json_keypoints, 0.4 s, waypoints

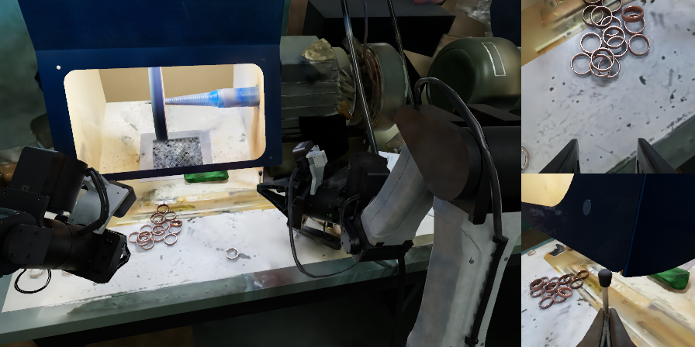R 377 -119 94, 54 83 -13, 81 -56 -21, 2. L 281 135 75, 48 -27 -83, -48 -88 1, 37. Camera -78 -2 564, 72 -17 -68, -16 -98 7
{"right": {"points": [312.8, -219.0, 110.1, 368.6, -113.1, 96.4, 386.3, -125.3, 91.8]}, "left": {"points": [223.0, 167.2, 175.2, 266.9, 109.5, 75.4, 294.2, 160.0, 74.7]}}

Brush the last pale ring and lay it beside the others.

{"right": {"points": [312.9, -219.0, 109.5, 369.4, -113.6, 95.7, 385.5, -124.7, 91.5]}, "left": {"points": [232.5, 100.8, 177.0, 274.6, 40.5, 77.6, 305.2, 92.0, 77.3]}}
